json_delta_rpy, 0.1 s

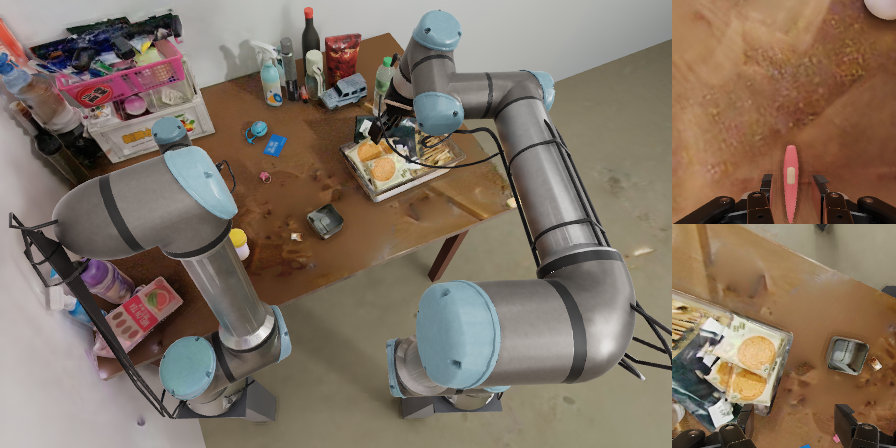R 500 -119 338, 18 18 -97, -71 70 0, 68. L 516 393 33, 1 0 -100, -89 46 0, 36. Camera -152 8 1055, 49 -1 -87, -2 -100 0

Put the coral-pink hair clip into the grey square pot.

{"left": {"position": {"x": 0.0, "y": 0.0, "z": -1.4}}}
